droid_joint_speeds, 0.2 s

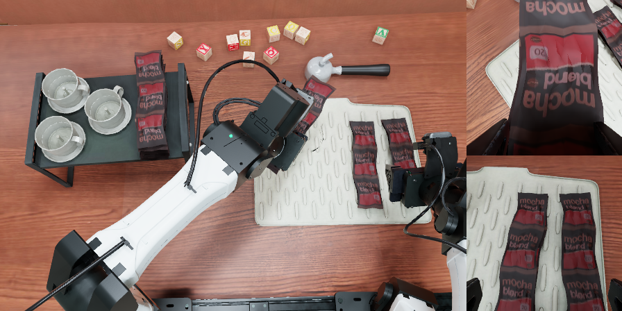R joints -22 54 36 -33 -18 -20, 261 -304 152, 67 5 -74, 6 -100 -1, 86. L joints -44 96 83 -42 -4 -5, 321 -47 213, 46 -35 -82, -61 -79 0, 54. Camera 25 36 895, 35 2 -94, -3 -100 -3

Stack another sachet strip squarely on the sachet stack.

[0.49, -0.10, -0.26, 0.22, 0.38, 0.44, 0.14, 0.21, -0.14, 0.08, -0.28, -0.17, -0.23, 0.87]
